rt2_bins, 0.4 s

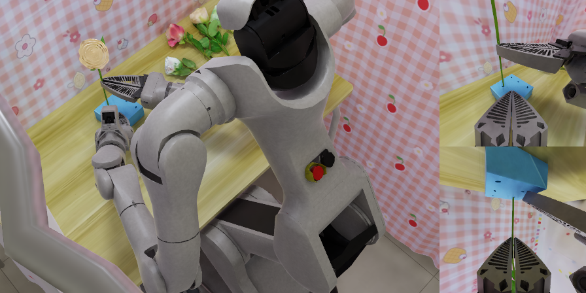R 501 46 161, 85 53 0, -53 85 -1, 4. L 458 58 58, 67 -53 -53, -62 -78 0, 0. Base. Camera -427 523 1356, 39 -39 -84, -70 -71 0

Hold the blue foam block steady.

0 128 128 126 128 128 128 255 128 128 128 128 128 128 255 128 128 128
